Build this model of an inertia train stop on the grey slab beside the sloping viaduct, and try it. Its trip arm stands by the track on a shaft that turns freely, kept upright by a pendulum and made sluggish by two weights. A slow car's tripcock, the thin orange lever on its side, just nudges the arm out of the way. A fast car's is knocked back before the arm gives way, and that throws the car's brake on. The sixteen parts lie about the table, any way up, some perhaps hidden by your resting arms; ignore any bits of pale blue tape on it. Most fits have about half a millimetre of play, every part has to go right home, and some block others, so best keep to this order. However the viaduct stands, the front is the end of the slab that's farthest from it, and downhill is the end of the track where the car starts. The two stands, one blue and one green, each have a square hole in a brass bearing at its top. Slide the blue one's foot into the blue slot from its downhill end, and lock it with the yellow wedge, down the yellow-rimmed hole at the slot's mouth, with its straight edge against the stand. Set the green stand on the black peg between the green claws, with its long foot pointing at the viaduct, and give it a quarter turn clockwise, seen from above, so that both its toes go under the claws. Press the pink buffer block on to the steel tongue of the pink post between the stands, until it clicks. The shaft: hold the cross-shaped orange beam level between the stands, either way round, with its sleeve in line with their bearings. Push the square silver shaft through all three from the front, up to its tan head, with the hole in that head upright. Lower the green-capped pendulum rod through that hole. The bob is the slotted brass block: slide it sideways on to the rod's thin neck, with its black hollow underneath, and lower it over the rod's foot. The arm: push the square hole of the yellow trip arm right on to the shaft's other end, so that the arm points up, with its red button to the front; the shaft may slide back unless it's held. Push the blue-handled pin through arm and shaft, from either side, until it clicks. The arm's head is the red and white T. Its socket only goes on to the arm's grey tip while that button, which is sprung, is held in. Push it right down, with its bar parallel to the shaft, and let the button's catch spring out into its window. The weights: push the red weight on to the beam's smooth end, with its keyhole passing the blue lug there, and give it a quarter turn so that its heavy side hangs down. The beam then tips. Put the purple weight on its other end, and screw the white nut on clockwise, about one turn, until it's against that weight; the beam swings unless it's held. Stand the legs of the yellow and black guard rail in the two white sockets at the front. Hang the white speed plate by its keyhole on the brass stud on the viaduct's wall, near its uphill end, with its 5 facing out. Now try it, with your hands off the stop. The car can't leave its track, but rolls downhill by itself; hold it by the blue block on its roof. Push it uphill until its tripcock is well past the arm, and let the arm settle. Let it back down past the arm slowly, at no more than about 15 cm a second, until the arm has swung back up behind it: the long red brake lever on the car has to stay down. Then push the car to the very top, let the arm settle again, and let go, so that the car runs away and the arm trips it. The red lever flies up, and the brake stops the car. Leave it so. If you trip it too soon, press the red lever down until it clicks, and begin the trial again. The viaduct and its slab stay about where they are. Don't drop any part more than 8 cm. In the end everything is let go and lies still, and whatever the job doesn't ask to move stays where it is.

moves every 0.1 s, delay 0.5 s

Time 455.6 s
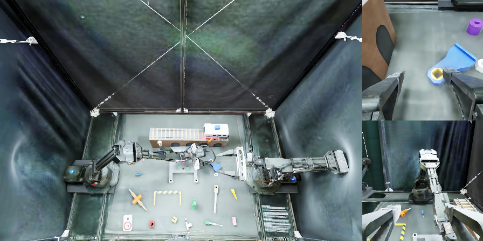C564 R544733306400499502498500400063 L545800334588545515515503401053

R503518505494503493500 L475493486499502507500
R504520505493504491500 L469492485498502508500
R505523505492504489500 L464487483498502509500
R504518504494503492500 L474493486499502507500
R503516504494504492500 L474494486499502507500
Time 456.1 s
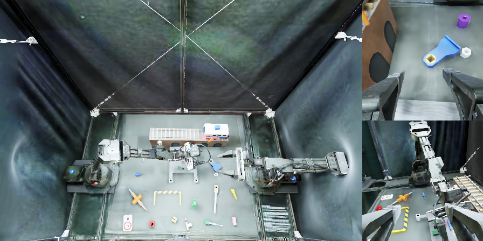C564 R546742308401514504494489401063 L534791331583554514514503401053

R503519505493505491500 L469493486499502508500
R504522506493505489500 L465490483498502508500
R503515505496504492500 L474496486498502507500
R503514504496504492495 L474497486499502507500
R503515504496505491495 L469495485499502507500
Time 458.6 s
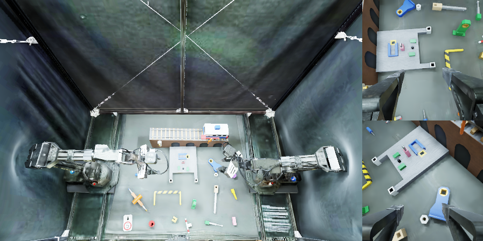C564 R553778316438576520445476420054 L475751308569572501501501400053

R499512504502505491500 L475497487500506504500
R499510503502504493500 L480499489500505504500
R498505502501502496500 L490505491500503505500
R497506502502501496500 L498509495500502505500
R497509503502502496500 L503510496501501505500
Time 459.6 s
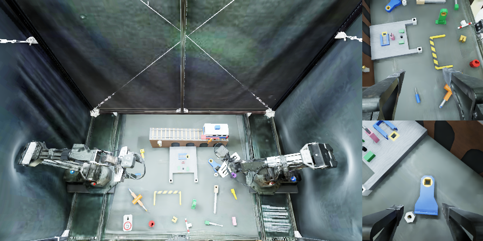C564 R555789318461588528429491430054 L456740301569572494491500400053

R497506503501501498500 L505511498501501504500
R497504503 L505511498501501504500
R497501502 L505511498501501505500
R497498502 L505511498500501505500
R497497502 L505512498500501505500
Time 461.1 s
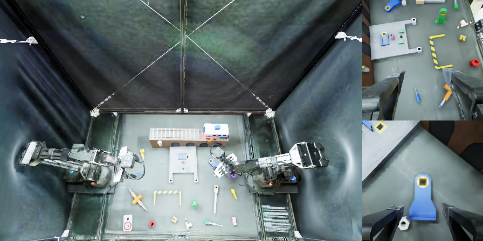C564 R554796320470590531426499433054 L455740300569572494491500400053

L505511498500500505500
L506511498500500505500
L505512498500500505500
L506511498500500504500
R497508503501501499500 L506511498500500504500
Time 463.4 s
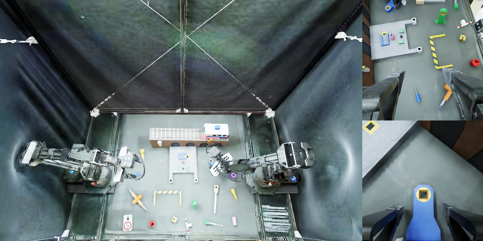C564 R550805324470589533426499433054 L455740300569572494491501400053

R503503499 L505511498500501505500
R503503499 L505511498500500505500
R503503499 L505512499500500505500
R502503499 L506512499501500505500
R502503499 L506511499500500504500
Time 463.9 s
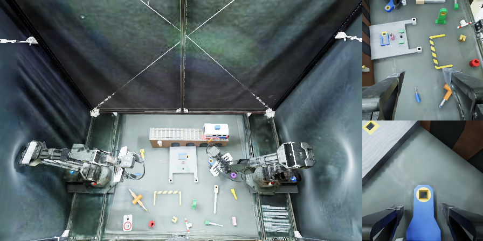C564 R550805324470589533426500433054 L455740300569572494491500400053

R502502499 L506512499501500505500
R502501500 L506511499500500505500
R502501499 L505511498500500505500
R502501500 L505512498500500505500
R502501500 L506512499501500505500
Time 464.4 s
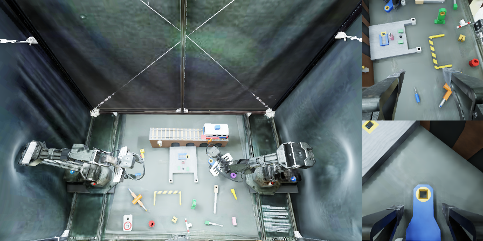C564 R550805324470590533425500433054 L455740300569572494490500400053

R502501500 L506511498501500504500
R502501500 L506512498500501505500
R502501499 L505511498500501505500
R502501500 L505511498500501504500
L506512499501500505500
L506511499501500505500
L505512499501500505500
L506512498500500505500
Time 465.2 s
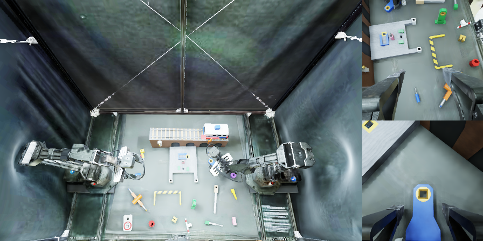C564 R550805324470590533425500433054 L455740300569572494491500400053

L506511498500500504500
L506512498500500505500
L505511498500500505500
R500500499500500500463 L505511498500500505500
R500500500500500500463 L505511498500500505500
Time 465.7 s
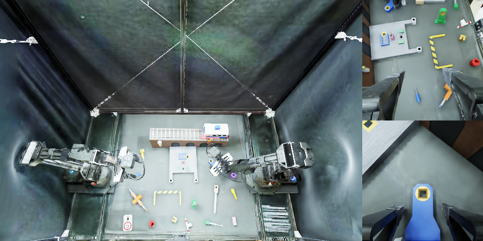C564 R550805324471590533426500433054 L455740300569572494491501400053

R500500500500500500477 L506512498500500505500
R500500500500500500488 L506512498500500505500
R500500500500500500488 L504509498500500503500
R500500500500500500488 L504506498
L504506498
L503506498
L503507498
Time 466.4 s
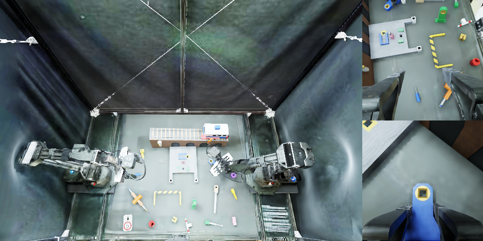C564 R551805324471590533425500433029 L456741300568573494491501400053

L503506498
L503506498
L503506498
L503507498500501503500
L503506498
L503506499
L503505499
L502505499
L502505500
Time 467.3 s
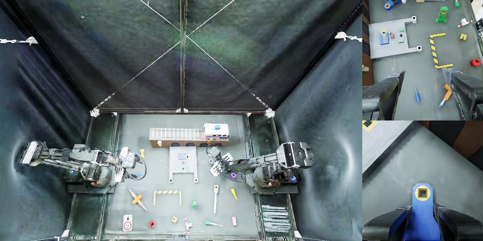C564 R551805324471590533425500433029 L456741300568573494491500400053

L502504500
L502504499
L502504500
L503504500
L502505500
L502504500
L502504500
R499487501 L515503499502505503500
R498473501501499500490 L529502498503509504500
R490464501505497503490 L540500501503511503500
R482461500509495505490 L544499504502511502500
R480464498510493505490 L541498504500509502500
R478466497511492506490 L541499507500509501500
R477467497511492507490 L542501510500509500500
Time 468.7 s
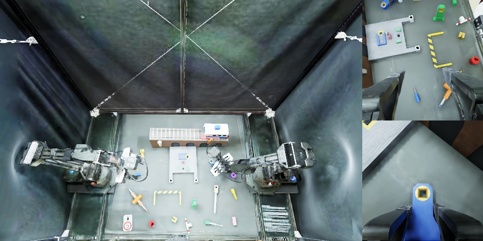C564 R551804324472590533426501433029 L458742299566575492486501401053

R476468497511492507490 L540502512500509499500
R475467495512491508490 L540502514499508498506
R475466494512492509490 L540503516499507497506
R475467493511492510490 L538503517499507497500
R475465491510492511490 L537504519499506496500
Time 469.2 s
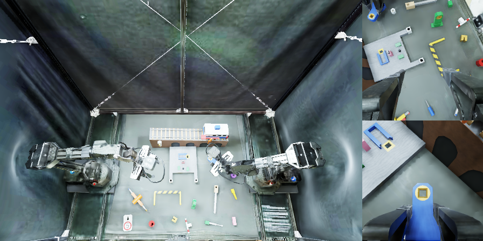C564 R547791324466584541431507428029 L475742301561577484469505405053

R475463490510493511490 L537504520499506495500
R475462489510493511490 L536505521499506495500
R477460489510493512490 L536506522500505494505
R478459488509494513490 L534507523500504494505
R480459488508494513490 L531507521499504495500
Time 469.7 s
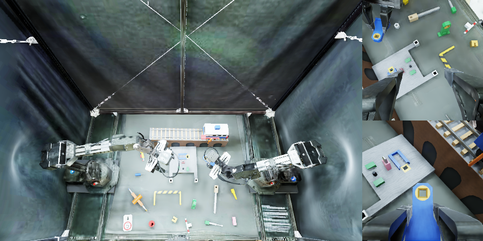C564 R540781322453573550438513422029 L492744307561576476456507410058

R485468490506496510490 L522503516499502496500
R489478494503497506490 L518504511499501496500
R493486496501499504490 L517505508499501496500
R494488497501499504490 L516504508499501496500
R495489497501499503490 L514503507
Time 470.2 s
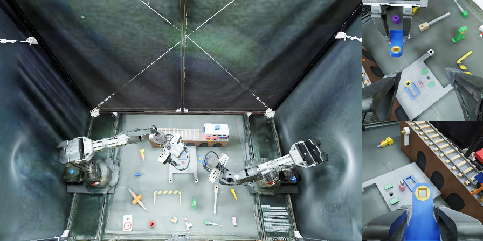C564 R532768318440559554444516419029 L506748316563572471448512415062

R495489498500499503490 L512501507
R495490497500499503490 L510501506500500498500
R495490497500499503490 L509500506500501497500
R495490498 L508500506
R495490498 L508500506
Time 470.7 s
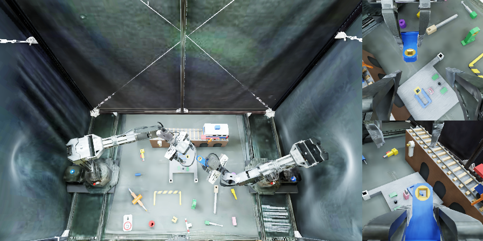C564 R530764317436554554445517418029 L513752320565569469446513417062

R495490498 L508498505
R495490498 L505498504
R496492498 L503496503
R497494498 L502495502
R499497499 L502495502
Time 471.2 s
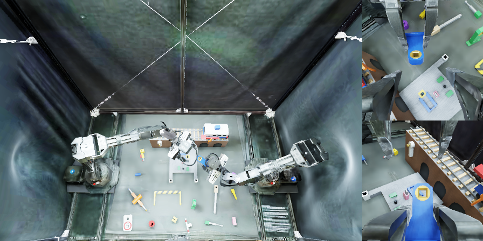C564 R530764317436554554445517418029 L517754322566568468445515418062

R499498498 L502495502
R499498498 L502495503
R499498498 L502495503
L502495502
R499498499 L502496503
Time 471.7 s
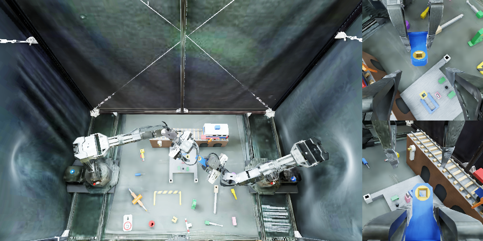C564 R529762317434553554445515418029 L518755322566568468445514418062

R499498499 L501498501
hold
hold
hold
L506506497499501499500
L511511495
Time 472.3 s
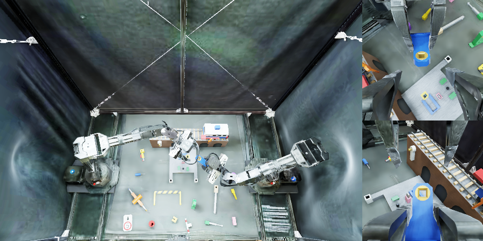C564 R529762317434553554445515418029 L518754323567567468445515418062

L510511494
L509509492
L509508491
L509507489
L508506490
L506504492
L505504492
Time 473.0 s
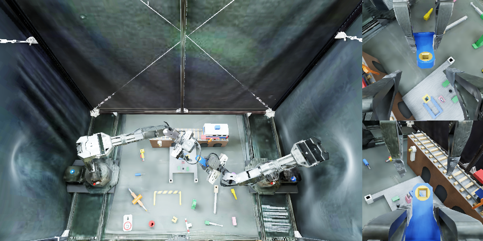C564 R529762316434552554445515418029 L521757323567567468446514417062

L506504491
L506504491
L504503491
L503500492
L502499493
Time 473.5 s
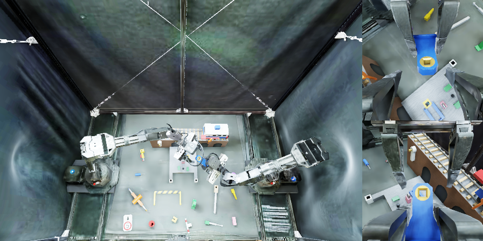C564 R529761316434552554445515418029 L524760322567567468446514417062

L501499494
L500499494
L500499494
L500499494
L500500494
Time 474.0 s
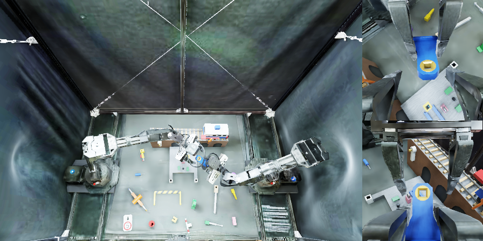C564 R529761316434552554445515418029 L526762321567567468446514417062

L500499494
L500499495
L500500496
hold
hold
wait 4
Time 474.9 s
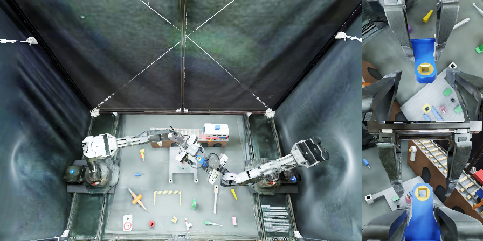C564 R529761316434552554445515418029 L526762320567566467445515418062

L500500500499500500460
L499500500499500500460
L499500501500500500468
L500500501500500500488
L499501501500500500488
L500500501500500500488
L499501501
hold
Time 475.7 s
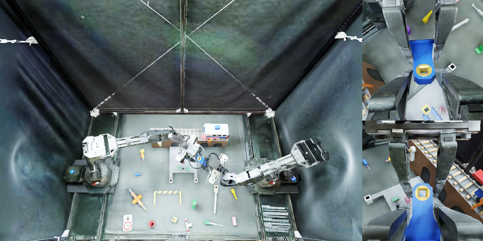C564 R529761317434552554445515418029 L526762319567566467445514418029

hold
hold
R500501499500500500515
R500500499500500500515
R500500500500500500511
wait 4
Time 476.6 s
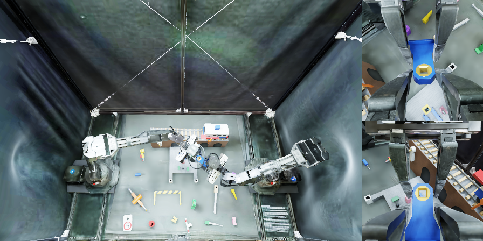C564 R529761317434552554445515418037 L526761319567566467445515418030

R507496496
R513491490
R518487485
R520486484
R514491490
R507497496
R503500500
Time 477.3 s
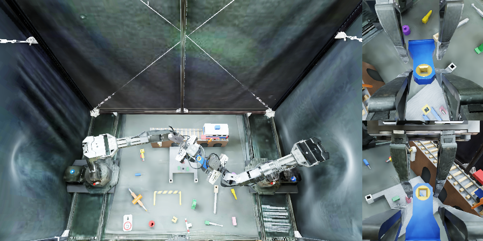C564 R530760316434552554445515418043 L526762319567566466445515418030

hold
hold
R513496499499500494500 L500506498505505502490
R525492498498500489500 L499513496510511505490
R531492498495498485500 L500517495514515507490
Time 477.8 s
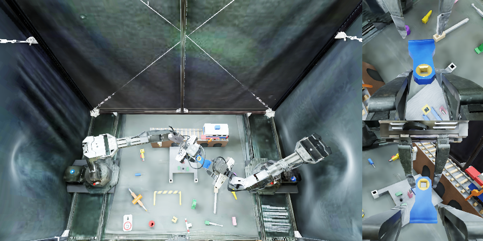C564 R535756311434552554445515418043 L526762319567566466445515418030

R532496500492496483500 L501517494515517507490
R529498499489493483500 L501516494515517506490
R526498499488492484500 L501515497516517506490
R522495494488489487500 L501515499516516507490
R519492490487487490500 L500514502516516508490
R516488485487484494500 L500512503516516508490
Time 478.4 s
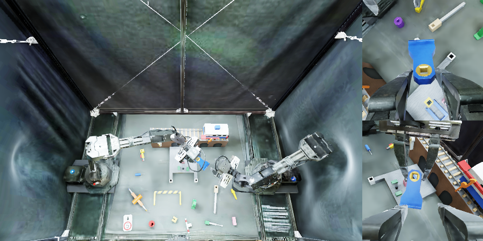C564 R542754311440560552449521417043 L525766320560573467437518425030

R514486484488483497500 L500512505516515508490
R511482481489482500500 L500511508517514508490
R510480479490481502500 L499511509517514509490
R509478478491481504500 L499508511517514509490
R508476477491481506500 L500507513517513509490
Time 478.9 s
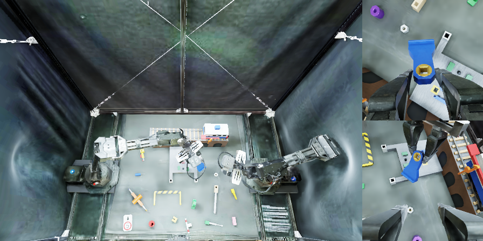C564 R554751308449581529474517405043 L523774319540587473417523450030

R504484484494489504500 L501503508512508505490
R501492492496496502500 L501503509512507506490
R499500496 L500503512515509508490
R498501498 L499504515518510510490
R498501498 L499503515517509509490
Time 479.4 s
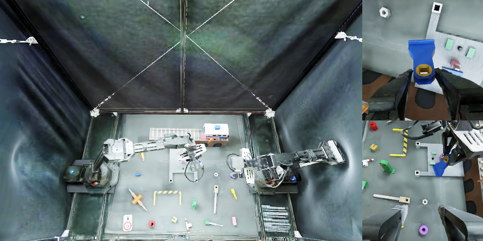C564 R560742301443582501506506400043 L521779324522597489405519473030

R497501499 L500501510513507506490
R497501499 L501502507509505504490
R497501499 L501503506508504503490
R497501499 L501504504507503503490
R498501499 L501504503506503502490
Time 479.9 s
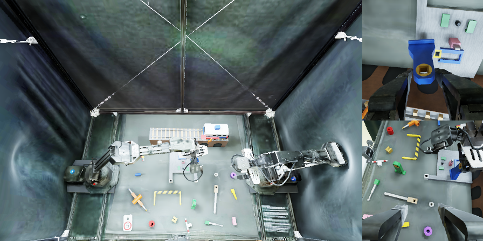C564 R561739298440580494513502401043 L520782330510599505402511486030

R497501499 L501504503506503502490
R498501499 L500504504506503503490
R498501500 L500505503506503503490
R498501500 L501503501504503502490
R498502500 L502500498502502501490
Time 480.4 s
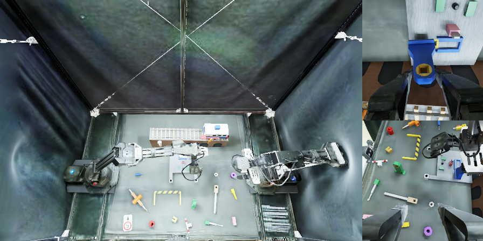C564 R561739298440580494513502401043 L518785334502598518400503494030

R498501500
R497501499 L502499499
R498502499 L503498499
R498502499 L503498499
R498502500 L503498499
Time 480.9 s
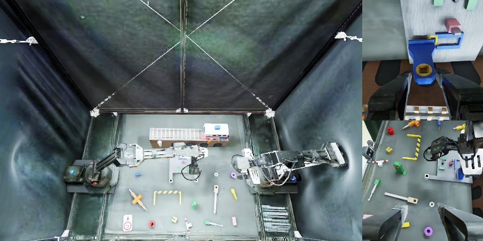C564 R561739298440580494513502401043 L518787335499597524400500496030

R498502500 L503498499
R498501500 L503498499
R498501499 L502498498
R498501499 L502498498
R498502499 L501498499
R498502500
R498502500
R498501500 L500502501
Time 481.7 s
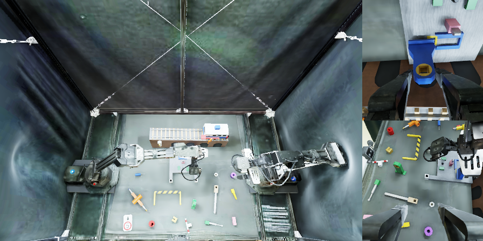C564 R561739298440580494513502401043 L518787335499597524400499497030

R498501500 L500505501
R498501500 L499508501
R498501499 L498508500
L497506500
L497505500
L497505500
L497505500
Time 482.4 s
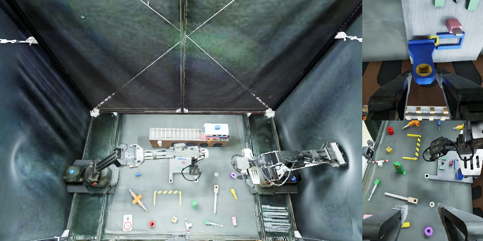C564 R561739298440580494513502401043 L519787335500597525400500498030

L497504500
L497504500
L498503500
L498503500
L498503500
L498502500
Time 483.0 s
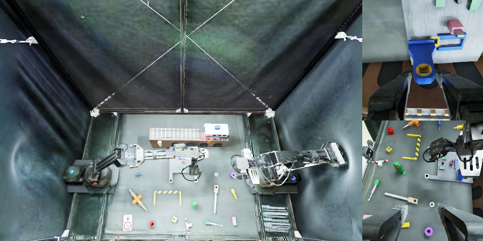C564 R561740298441580494513502401043 L519788335500597525400500498030

hold
hold
hold
L501498500
hold
hold
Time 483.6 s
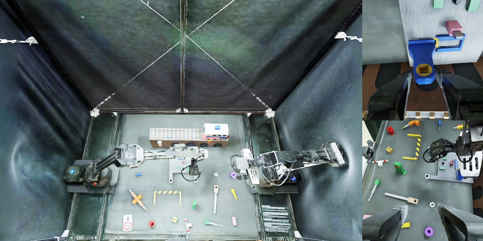C564 R561740298441580494513502401043 L518789335499597525400499498030

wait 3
L500501500
L500503500
L497503500
L494503500
L492502501
L490501501
L488502502
L488501501
L491501501
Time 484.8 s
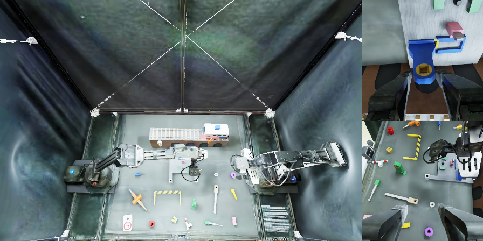C564 R561740298441580494513502401043 L518790335499597525400500498030

L494501501
L496501501
L496501501
L496501502
L496501502
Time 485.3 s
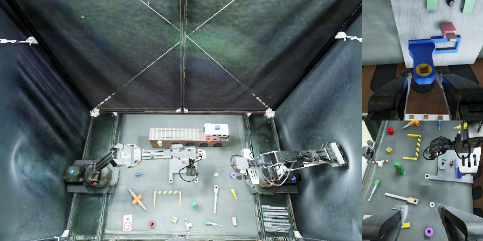C564 R561740298441580494513502401043 L515790335500597525400501498030

L496501502
L496502500
L497502500
L497501500
L497501500
L497501500
L497502500
L498501500
L498501500
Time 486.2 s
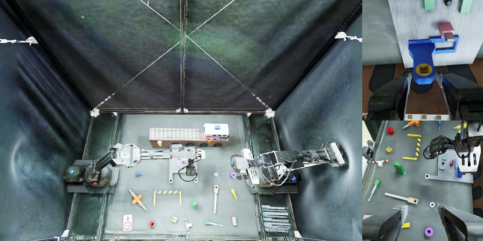C564 R561740298441580494513502401043 L515790335500597526400500498030

L498501500
L498501500
L498501500
hold
L495501500
L492501501
L491501501
L491501501
L495500500
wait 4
L496501500
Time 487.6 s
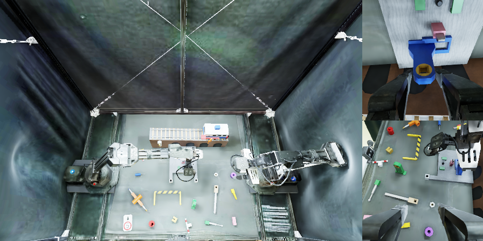C564 R561740298441580494513502401043 L511790335499597525400500498030

L491501500
L493501500
L493501500500500501490
L493501500
L492501500
L492500501
L492501500
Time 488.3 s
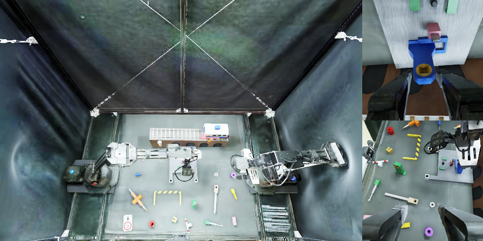C564 R561740298441580494513502401043 L509790335499597525400500498030

L492501500
L494501500
L497501500
hold
hold
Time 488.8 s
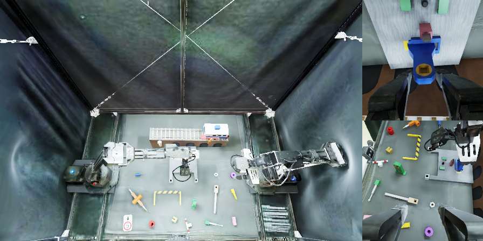C564 R561740298441580494513502401043 L507790335499597525400500498030

hold
hold
hold
L499501500500500501516
L500500500500500501516
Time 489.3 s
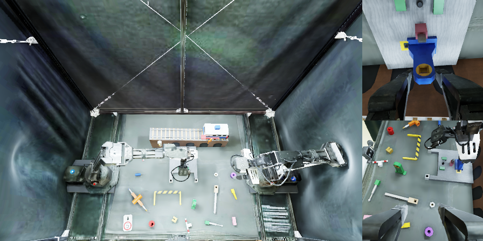C564 R561740298441580494513502401043 L505790335499597525400500498030

L501500500501500500511
L503499502
L504499501
L505499502
L505498502
L505498502
L505498502
